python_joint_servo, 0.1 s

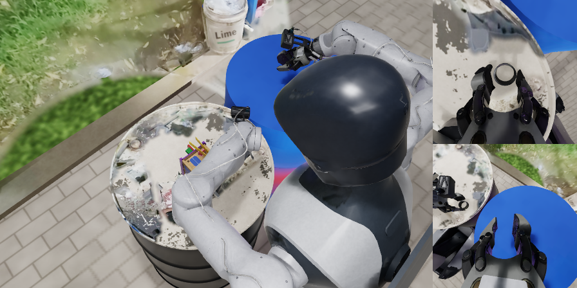R joints -7 2 11 -93 -4 -33 34, 471 -440 200, 63 44 -64, 57 -82 0, 33. L joints 6 -98 15 -68 -1 27 -39, 419 -192 15, 32 -38 -87, -77 -64 0, 47. Camera -13 398 1192, 36 -37 -86, -72 -70 0
right.servo_j([-0.124, 0.041, 0.192, -1.621, -0.068, -0.582, 0.594])
right.gripper.move(0.033)
left.servo_j([0.102, -1.714, 0.267, -1.184, -0.014, 0.470, -0.674])
left.gripper.move(0.047)

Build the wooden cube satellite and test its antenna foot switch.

right.gripper.move(0.034)
left.servo_j([0.100, -1.714, 0.266, -1.180, -0.010, 0.468, -0.670])
left.gripper.move(0.003)
